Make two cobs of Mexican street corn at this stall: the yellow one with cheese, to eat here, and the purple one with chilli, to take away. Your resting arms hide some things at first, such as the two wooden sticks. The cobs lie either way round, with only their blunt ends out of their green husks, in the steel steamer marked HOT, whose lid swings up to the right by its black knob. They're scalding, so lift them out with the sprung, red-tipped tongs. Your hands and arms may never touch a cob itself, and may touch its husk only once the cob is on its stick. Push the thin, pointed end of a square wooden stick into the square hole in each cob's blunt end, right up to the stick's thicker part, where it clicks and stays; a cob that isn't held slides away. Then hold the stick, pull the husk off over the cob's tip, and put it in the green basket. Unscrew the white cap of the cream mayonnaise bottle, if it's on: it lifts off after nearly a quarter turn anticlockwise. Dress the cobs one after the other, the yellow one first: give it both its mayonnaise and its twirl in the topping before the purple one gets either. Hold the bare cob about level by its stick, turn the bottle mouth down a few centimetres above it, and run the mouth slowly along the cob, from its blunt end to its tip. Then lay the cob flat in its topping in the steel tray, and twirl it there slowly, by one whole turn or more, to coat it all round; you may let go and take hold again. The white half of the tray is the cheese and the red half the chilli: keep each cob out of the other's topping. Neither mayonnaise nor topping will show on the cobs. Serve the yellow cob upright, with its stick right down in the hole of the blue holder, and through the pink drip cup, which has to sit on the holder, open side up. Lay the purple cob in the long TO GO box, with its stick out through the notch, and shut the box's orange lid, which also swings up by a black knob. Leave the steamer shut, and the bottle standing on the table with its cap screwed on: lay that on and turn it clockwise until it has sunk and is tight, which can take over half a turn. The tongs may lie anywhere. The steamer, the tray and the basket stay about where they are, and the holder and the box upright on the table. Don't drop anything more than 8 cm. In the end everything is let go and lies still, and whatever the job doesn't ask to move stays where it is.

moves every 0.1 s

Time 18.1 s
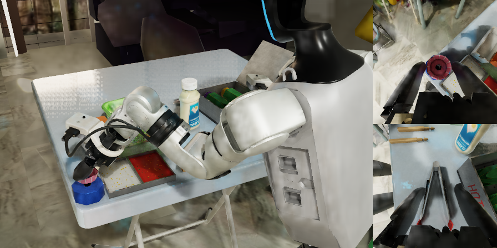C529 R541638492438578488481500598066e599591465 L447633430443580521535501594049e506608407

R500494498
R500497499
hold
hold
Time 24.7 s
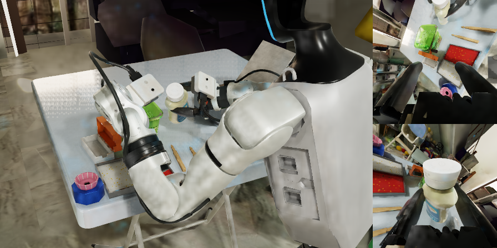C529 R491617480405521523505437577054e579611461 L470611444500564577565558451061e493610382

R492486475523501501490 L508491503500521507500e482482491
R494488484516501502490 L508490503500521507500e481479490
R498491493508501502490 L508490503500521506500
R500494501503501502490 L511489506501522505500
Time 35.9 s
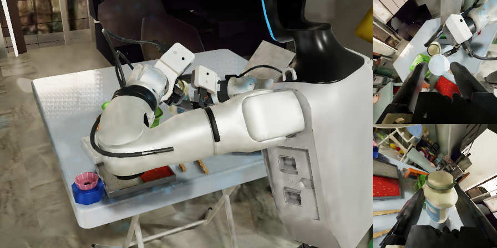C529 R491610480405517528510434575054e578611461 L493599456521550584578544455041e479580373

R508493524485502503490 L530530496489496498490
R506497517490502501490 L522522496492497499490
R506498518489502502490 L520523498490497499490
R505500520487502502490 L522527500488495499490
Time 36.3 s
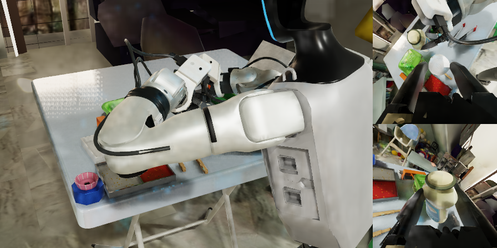C529 R493609485406518527513444582054e579610461 L500606455519557580580539454041e478582377

R506500524486503502490 L525531501486495499490
R505503527483503503490 L522534501483493499490
R504505530481503504490 L520535503481493499490
R503504524485503504490 L513528502485494500490
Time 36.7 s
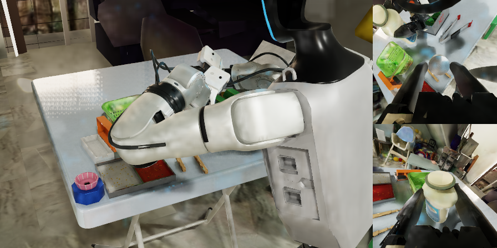C529 R495611494406522527517462591054e577610462 L510616457517569571584528453041e481588390

R502509525484503504490 L509528503483493500490
R500514527482503504490 L510529507481492500490
R499522532480503504490 L514531510479493498490
R498527532480503504490 L507530509479492499490
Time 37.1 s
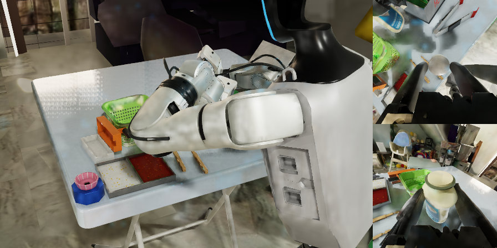C529 R495616503407524527523482596054e573609463 L516625460514582556588516455041e486591402

R498524524484502504490 L503523506484494500490e512489523
R499523517489502503490 L504523508483494500490e515485526
R499522512492501502490 L505526511481493499490
R499519507496500502490 L507529514479492498490
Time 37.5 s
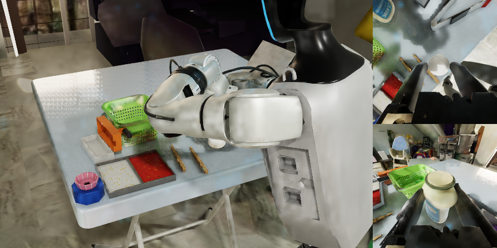C529 R494626511407526526527499596054e567608464 L519634464512593536591503460041e494586413

R500516504 L501528514480492499490
R500509501 L493523510488493502490
R498501500 L490520505494496503490
L491517501498498503490
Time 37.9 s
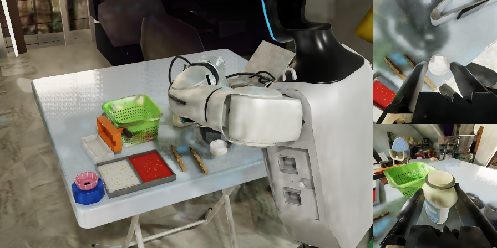C529 R494629511406524526527500596054e565608464 L519641467512597523594496466041e502584420

L496516501500501503490
R499501499500499499521 L497511500500501503490
R499501499500499499521 L497505501500501503490
R499501499500499499518 L497502501500501503490
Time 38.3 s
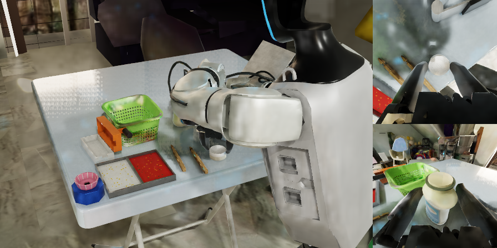C529 R494629511406524526527499596071e565608464 L519644467512597522594496467041e503586420

R501502499 L497501501501501503490
L497501501501502504490
L498501501501502503490
L497501501
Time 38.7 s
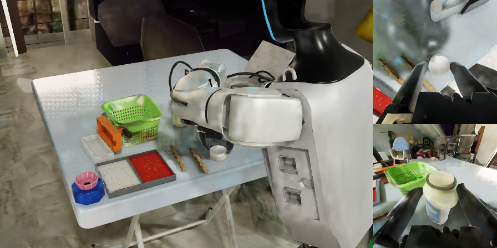C529 R494629511406524525526499597073e565608464 L519645467512597522594496466041e503586420

R513495496 L497500501500500502514
R526489493 L497500501500500502512
R532482491 L497485501500500501510
R528477491 L501469500
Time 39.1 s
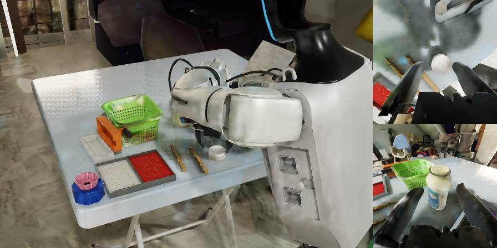C529 R502628509407527525526499597073e574610463 L518644467508597523594500466051e503585420

R520481494 L503469499
R517485495499498494500 L505478492506496497493
R517489494499497486500 L503486488513491497493
R521493492498495479500 L504484485518489496489e471532467
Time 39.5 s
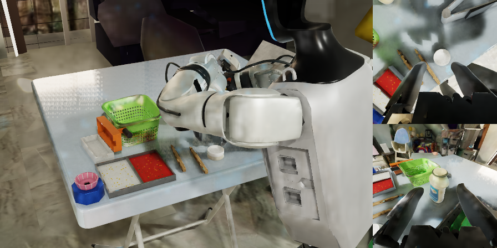C529 R509622506409535522522495597073e582606464 L515637464505595531596504474044e497588415

R520496489497495478500 L508478489521490497492e479528468
R521499490497495477500 L506479489522490497488
R520500489497495477500 L508482488521490496492
R521501491498495477500 L502484490522489497488
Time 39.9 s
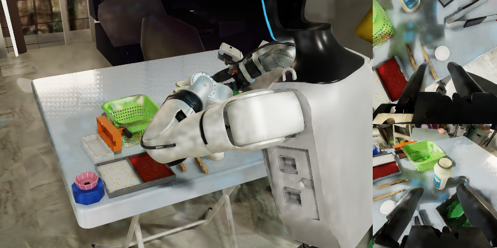C529 R516621503421560515513491599073e586597469 L515633459500585553599507489030e491598403

R522503491497495477500 L502486491522489497492
R522505491497495477500 L498490493523488498495
R523506491497496477500 L496492495523488499500
R523508491498496477500 L494495496523488500500
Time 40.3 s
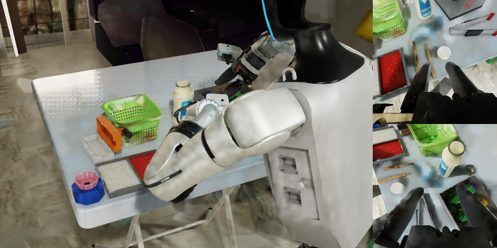C529 R523621499439579508502491600073e585588473 L514632456492571570600506506024e492607390

R524509492498496477500 L494498497523488500500
R524511494499496476500 L494501496523488501500
R525512494499496476500 L494502497523488501500
R526514494499497476500 L495503497523489501500
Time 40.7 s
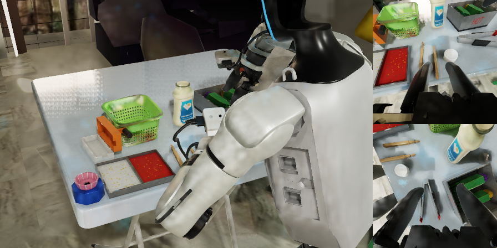C529 R530624495462593503491493599073e582581475 L510635453479552583597503524024e497614378

R526515494499497476500 L495504497523489500500
R524515495499497477500 L497502498515493500500
R522514497500497479500 L501498500508498500500
R519512498500498483500 L504497500503501500500
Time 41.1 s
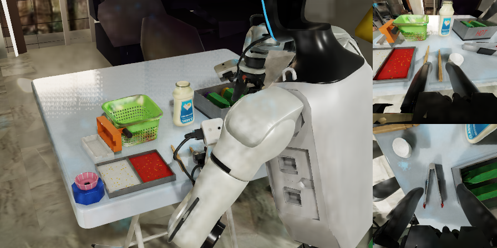C529 R537628492487599500484498599073e578578477 L508636453470538588595499532024e502616372

R514511499500499487500 L505499499
R510508500500500490500 L505500499
R508506501501500492500 L505501499
R507505501501500493500 L504500499
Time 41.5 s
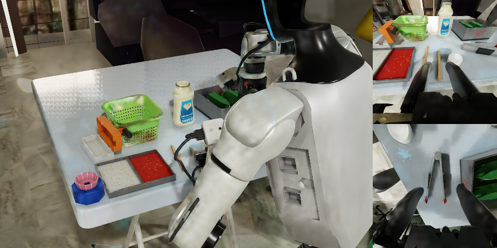C529 R540630491499600499480501598073e576577477 L509636453471537588595499532024e502616372

R506505501501500493500 L503499499
R505505501501500494500 L502499500
R503503502501500496500
R501501503
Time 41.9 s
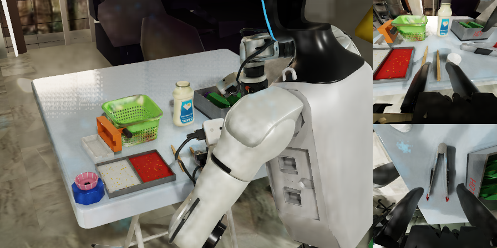C529 R543632490507600499479503598073e575577477 L509636453471537588595499531024e502616371

R498499504
R498499504
R497499504
R497498504
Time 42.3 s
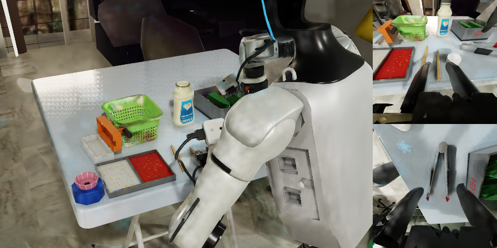C529 R543632490508600499478503598073e574577477 L509636453472537588595499531024e502616371

R497498504
R498499502
hold
hold
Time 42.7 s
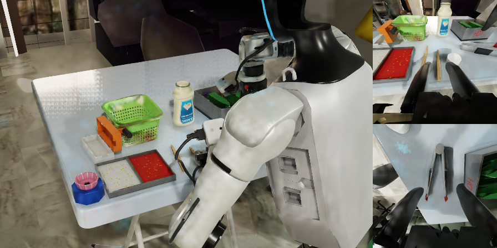C529 R542632491507600500479502598073e574578477 L509636453472537588595499531024e502616371

hold
hold
R501515500
R502530500
R501536501500501500500
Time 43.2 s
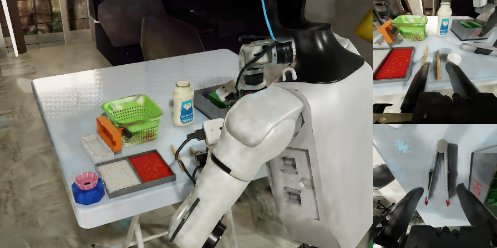C529 R543637490508600499480502598073e574581477 L509636453472538588595499531024e502616371

R499532502
R499520502
R500511501
R500503501
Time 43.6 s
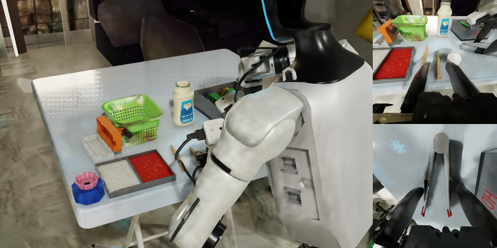C529 R543645491507600500481501598073e573586476 L509636453471538588595499531024e502616371

hold
R501501499500500500467
R501501499500500500467
R501501499500500500479
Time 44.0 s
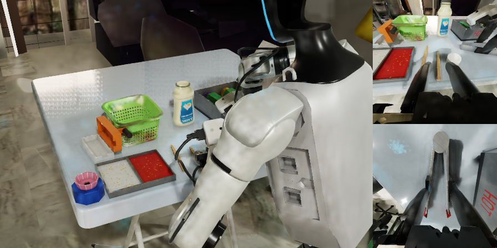C529 R543646491507600501481501598044e574586476 L509636453471538588595499531024e502616371

R500500498499500500495
hold
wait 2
R500485500
R500470500
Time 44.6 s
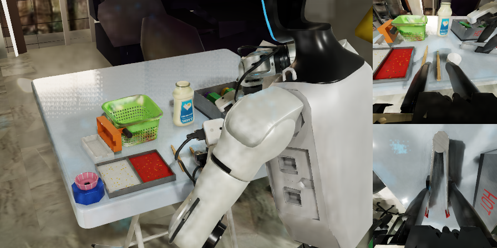C529 R543643491506600500480502598042e574585476 L509636453471538588595499531024e502616371

R498466507504504506500
R498472511506508512500
R495475515508511517500
R491473519510512519500
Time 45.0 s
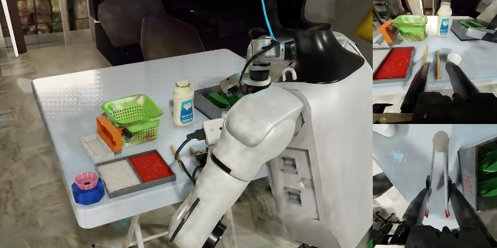C529 R543634494495600506490494599042e580581476 L509636453471538588595499531024e502616371

R490473519510512519500
R491473520510512519500
R491473521511512520500
R491473522511512520500
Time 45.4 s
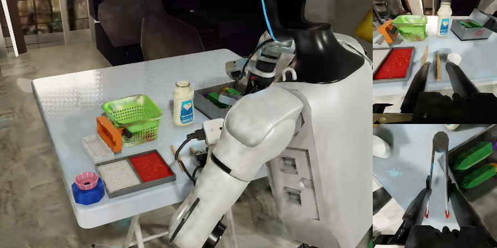C529 R541628500476596517507484598042e585583474 L509636453471538588595499531024e502616371

R492473522511512520500
R492475521511511520500
R493476521511512520500
R494476522511512520500e509512493
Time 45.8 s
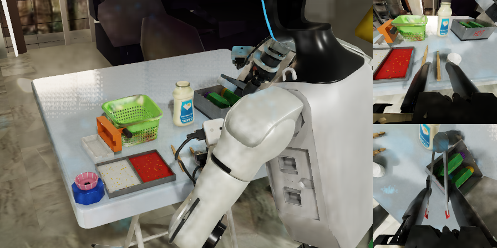C529 R539622506460586531524477594042e589588472 L509636453471538588595499531024e502616371

R495478522511512519500e508512493
R496480521511512519500
R495481520511512519500
R497481521511512519500
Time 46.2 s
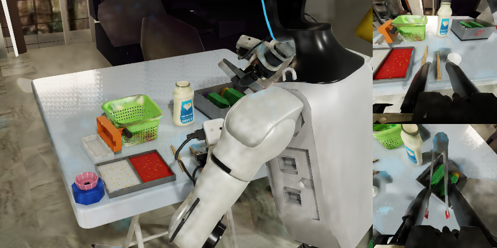C529 R538618511449574544541476588042e591593469 L509636453471538588595499531024e502616371

R499482521512512518500
R500483522512513518500
R500484522512513517500
R501486522512513517500
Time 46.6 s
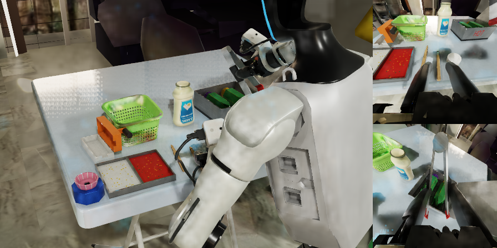C529 R536613518442555560560479577042e589603464 L509636453471538588595499531024e502616371

R502488521512512517500
R502489520512512517500
R502489520512513517500
R501491519511513516500
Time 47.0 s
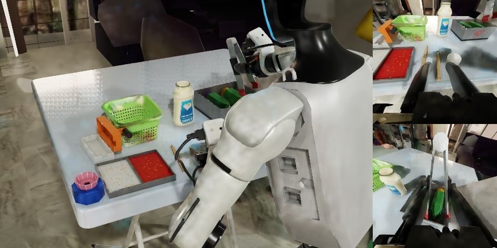C529 R536611524442535574575486565042e586610459 L509636453471538588595499531024e502616371

R502493513508508510500
R501493512508507509500
R500493511508507509500
R500495511508507511500
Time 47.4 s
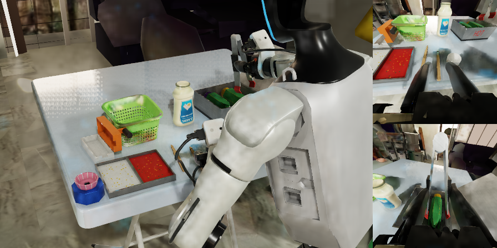C529 R537611528446523581582491557042e583614456 L509636453471538588595499531024e502616371

R500494507506504506500
R499494507506504506500
R498494507506505507500
R498495508507506509500
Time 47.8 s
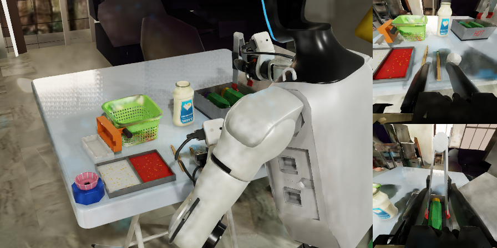C529 R537611531450514585586497551042e580615454 L509636453471538588595499531024e502616371

R498495507507505508500
R498495504505503505500
R498495501504501502500
R497495499
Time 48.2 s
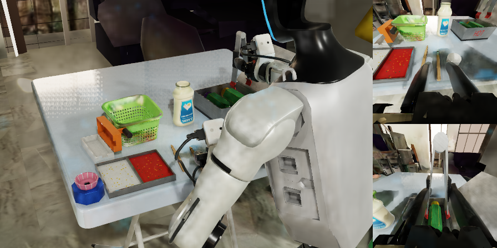C529 R537610532453509588588500547042e578617453 L509636453471538588595499531024e502616371

R496495499
R496496499
R496496498
R496496498
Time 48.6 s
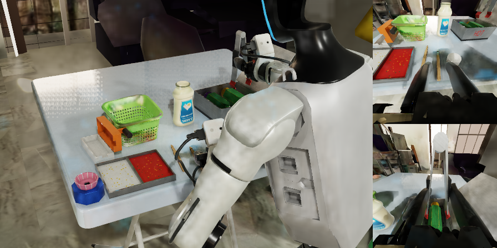C529 R537610532453508588588499547042e578617453 L509636453471538588595499531024e502616371

R497497499
R498498499
hold
hold
